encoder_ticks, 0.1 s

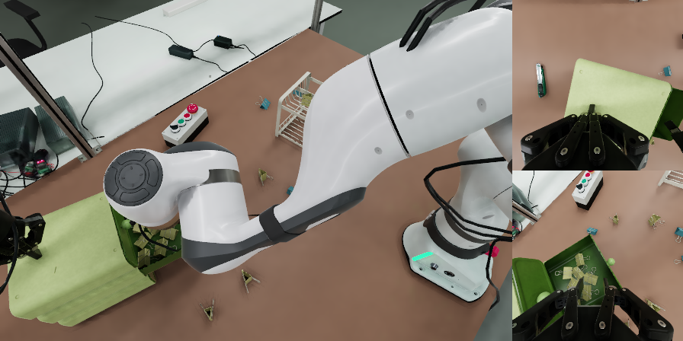R joints 63 26 -17 -103 -14 135 104, 489 -46 172, 31 -9 -95, -69 -71 -16, 46. L joints -16 24 -18 -92 7 116 -34, 582 196 234, 0 -1 -100, -1 -100 1, 0. Camera 153 3 780, 40 -39 -83, -70 -72 0
2767,2341,1857,873,1893,3585,3227,46,1864,2326,1845,997,2128,3364,1663,0

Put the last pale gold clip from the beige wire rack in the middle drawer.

2739,2230,1846,764,1892,3587,3172,47,1864,2332,1846,992,2129,3374,1664,0
